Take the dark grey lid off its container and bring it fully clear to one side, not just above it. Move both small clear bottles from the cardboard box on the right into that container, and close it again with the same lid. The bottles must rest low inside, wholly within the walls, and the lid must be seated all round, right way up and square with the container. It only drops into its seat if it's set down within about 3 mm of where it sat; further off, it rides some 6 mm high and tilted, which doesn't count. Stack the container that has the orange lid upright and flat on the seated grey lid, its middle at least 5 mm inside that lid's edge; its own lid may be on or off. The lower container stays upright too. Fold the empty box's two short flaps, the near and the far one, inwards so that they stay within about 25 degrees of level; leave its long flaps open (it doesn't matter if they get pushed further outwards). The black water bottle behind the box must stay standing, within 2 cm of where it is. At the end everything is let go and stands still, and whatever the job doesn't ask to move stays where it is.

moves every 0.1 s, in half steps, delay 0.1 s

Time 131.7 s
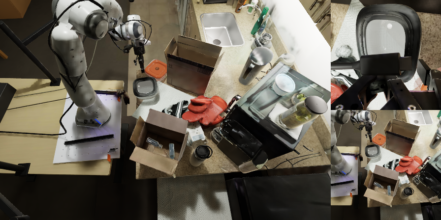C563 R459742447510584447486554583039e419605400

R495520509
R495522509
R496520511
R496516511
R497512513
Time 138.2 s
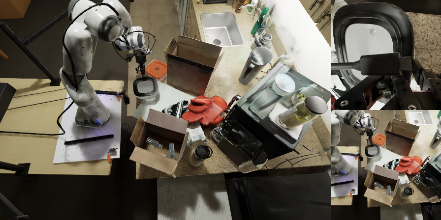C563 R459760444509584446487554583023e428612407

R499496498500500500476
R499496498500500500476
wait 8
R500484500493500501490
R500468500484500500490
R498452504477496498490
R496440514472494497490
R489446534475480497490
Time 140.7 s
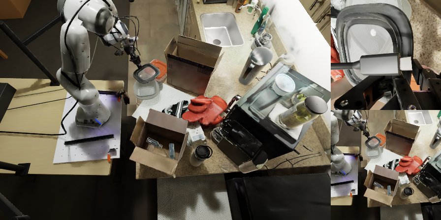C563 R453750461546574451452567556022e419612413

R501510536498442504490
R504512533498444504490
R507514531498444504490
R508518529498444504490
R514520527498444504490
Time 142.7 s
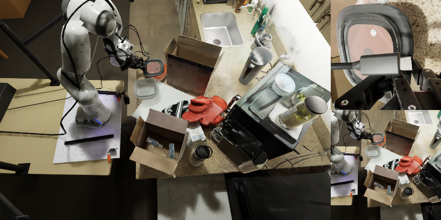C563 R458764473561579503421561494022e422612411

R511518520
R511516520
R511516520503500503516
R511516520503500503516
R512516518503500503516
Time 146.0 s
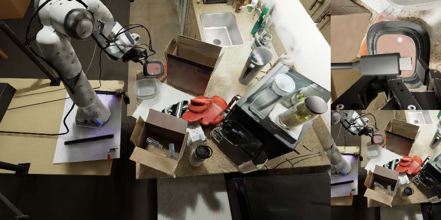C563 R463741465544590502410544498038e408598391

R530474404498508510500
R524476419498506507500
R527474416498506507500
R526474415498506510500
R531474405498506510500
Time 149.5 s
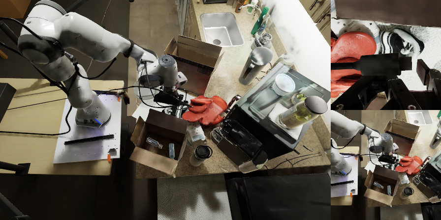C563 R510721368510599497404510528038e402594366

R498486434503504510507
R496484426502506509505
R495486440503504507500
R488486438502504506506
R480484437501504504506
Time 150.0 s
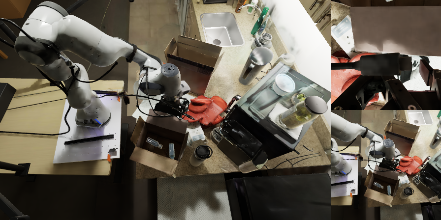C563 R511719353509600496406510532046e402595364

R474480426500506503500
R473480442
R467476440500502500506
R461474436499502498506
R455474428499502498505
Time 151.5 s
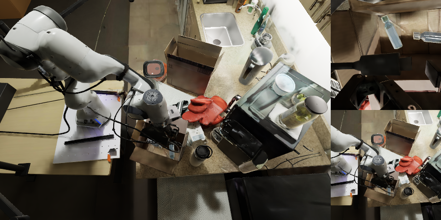C563 R501720319515598489411518541062e397595359

R492532506
R492528506
R493528508
R493528511
R494522512
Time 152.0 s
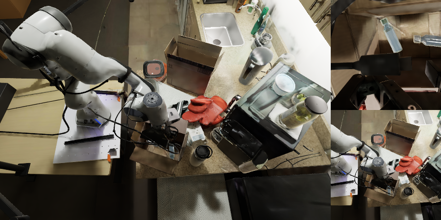C563 R501725318515598488410518540062e400595360

R493516513
R494510515
R494508515
R494506515
R494506515
R494506515
R494506515
R494506515
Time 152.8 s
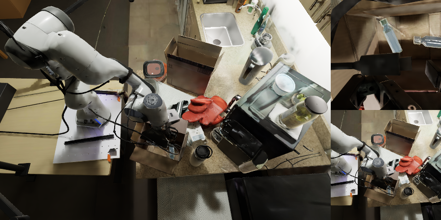C563 R501726318514598488410518540062e402595360

R496506514
R496504511
R498502507
R498500504
hold
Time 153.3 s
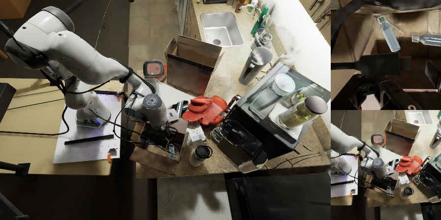C563 R500727319514598490410517540062e402595360

hold
hold
R498500504
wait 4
R503520500
R507542499
R512570496497498500500
R514592491
R513588487494498502500
R514594486494498502500
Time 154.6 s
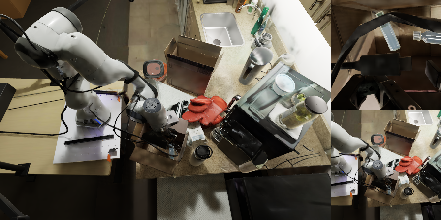C563 R501735320516598493410517540062e409596362

R519596485494498502500
R520580486
R523586481495500504500
R528590480
R528580480
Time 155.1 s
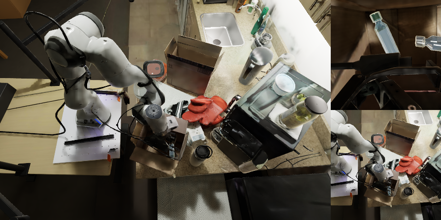C563 R501749320515598491410518540062e426602366

R530588483
R533590486
R531574490
R530570496
R530564502
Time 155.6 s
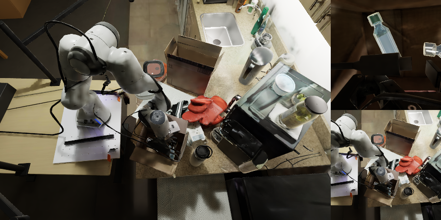C563 R504762319514598490410517539062e439610364

R527552504
R525548505
R525544505
R522540505
R522538505
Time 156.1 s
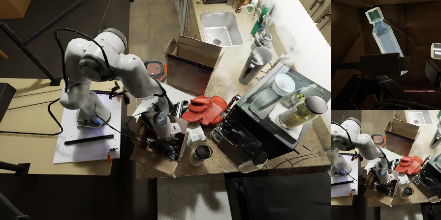C563 R506770319514598489410517539062e445615362

R518532503
R518530503
R517530505
R518530506
R518530506
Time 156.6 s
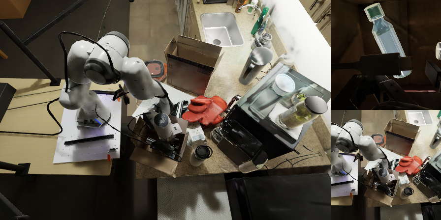C563 R507773320514598489409517539062e448617361

R517526505
R515522503
R513518503
R513514503
R510512502
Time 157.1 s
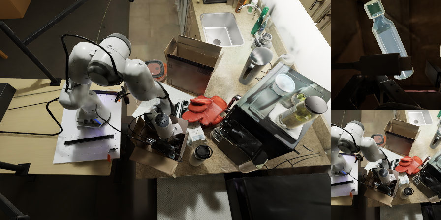C563 R508776320514598490410517539062e449619360

R508510501
R507508502
R507508502
R505508503
R505508503502500499460
R505508503502500499460
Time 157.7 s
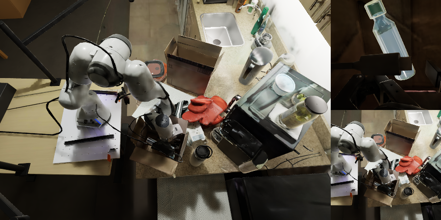C563 R508776320514598490410517539061e450620360

R505508503502500499460
R505508503502500499460
R505508503502500499460
R503508503503500500463
R503510503503500500464
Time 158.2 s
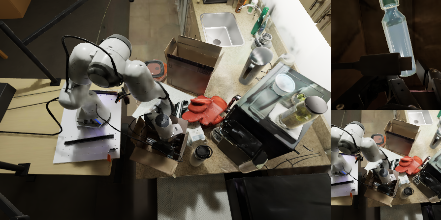C563 R509776320515598489410518539036e450620359

R501510504503500500464
R501510504
R501510504
R501510504
R501510504
R500510503
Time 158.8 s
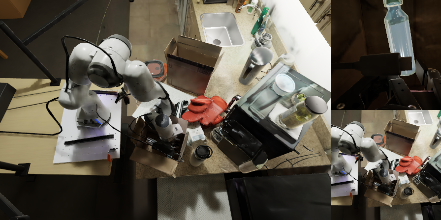C563 R509776320515598490410518539034e450620359

R500510503
R497510503
R497510503
R497510503
R497510503
R497510503
R497510503
R497510503500500503514
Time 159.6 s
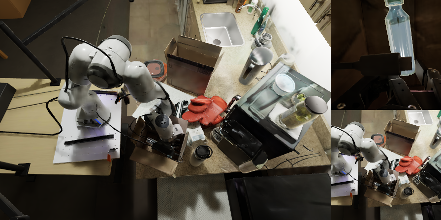C563 R510776320515598490410518539033e449620358

R497510503500500503510
R497510503500500503510
R498508504
R500504503
R500504503
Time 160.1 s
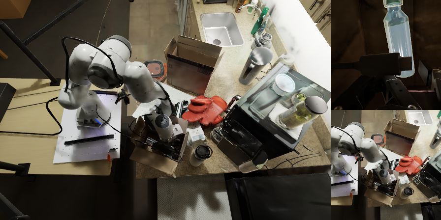C563 R509776320515598490410518539044e450620358

R500504503
R500504503
R500504503
R500504503
R500504503
R499508498
R496512495
R496512495
R496512495
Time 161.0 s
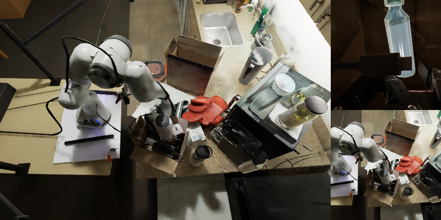C563 R509776321515598490409518538044e450620359

R495510497
R495510497
R495510497
R495510497
R495508497
R495508497
R495508497501502502460
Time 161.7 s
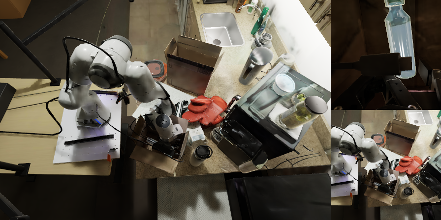C563 R510777320515598490409518538044e450620359

R495508497501502502460
R495508497501502502460
R495508497501502502464
R493508498501502502465
R494508499501502502466
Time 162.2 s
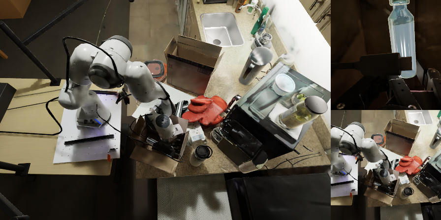C563 R510777320515598490409518538034e450620359

R494508499
R494508499
R494508499
R494508499
R494508499
R494508499
R494508499
R494508499
R494508499
R494508499
R494508499
R494508499
R487484506
R479462512
R471420521
R463378530
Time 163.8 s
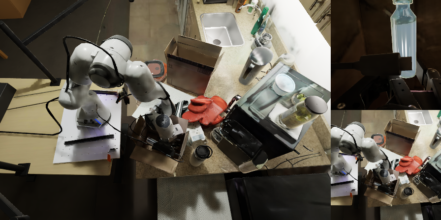C563 R509776320514598489409517538033e449619360

R462336539
R463360537506502498490
R463352543507502497490
R457350540507502497490
R458338537509502498490
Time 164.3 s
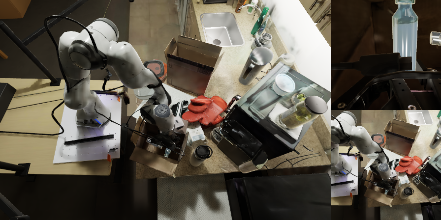C563 R508755322513598487409518537032e435607368

R456328541510504497490
R460370540512504496490
R459368538513504494490
R461362534512502496490
R466346531509500495490
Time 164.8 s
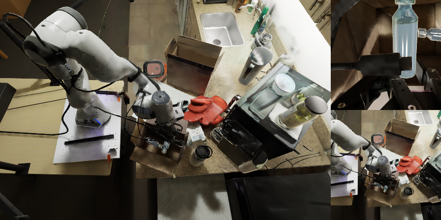C563 R505731324512598487409516538032e410596363

R472362548509508495490
R476384566507514497490
R477412583506518498490
R479444592503520500490
R480466593501524502490
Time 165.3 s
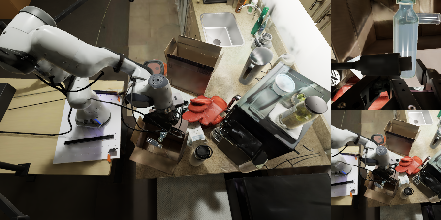C563 R503711337511599492412514546031e390595357

R477480593503524503490
R478486572501520502490
R478488574504520502490
R476488581506522501490
R476488594507524502490
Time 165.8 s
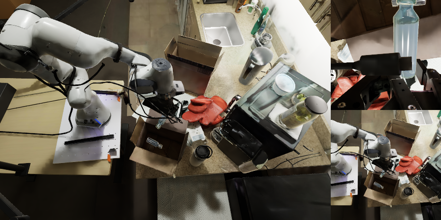C563 R502710350507599490418511556031e389594359

R477488580506520501490
R477490580506520501490
R477490583507522502490
R476492591507524502490
R478492574507520502490
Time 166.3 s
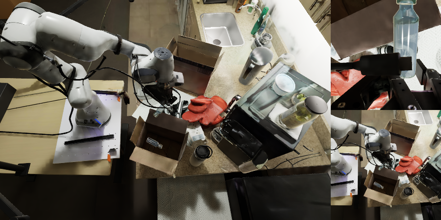C563 R501710366504600493425508566031e390594361

R479494576507522502490
R478498577507524502490
R476502589508526504490
R480502570505520503490
R478506572505522503490
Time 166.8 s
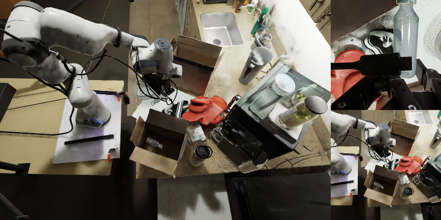C563 R498710382502600497435504576031e390594363

R475510574508524504490
R473512584508528504490
R477510567507522502490
R476518566508522501490
R473524568510524500490
